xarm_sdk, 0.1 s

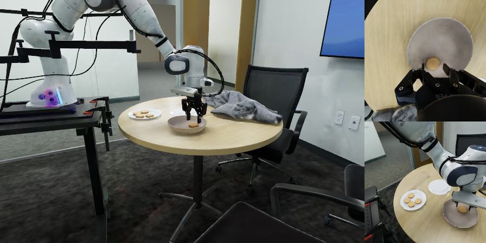R 632 -230 39, 0 0 -100, -56 83 0, 64. Camera 326 -1248 415, 22 91 -34, 97 -24 0
arm.set_servo_cartesian([631.7, -230.0, 39.2, 179.9, 0.0, -146.0])
arm.set_gripper_position(611)

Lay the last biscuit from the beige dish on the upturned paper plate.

arm.set_servo_cartesian([636.6, -232.4, 26.2, 180.0, -0.1, -146.0])
arm.set_gripper_position(609)
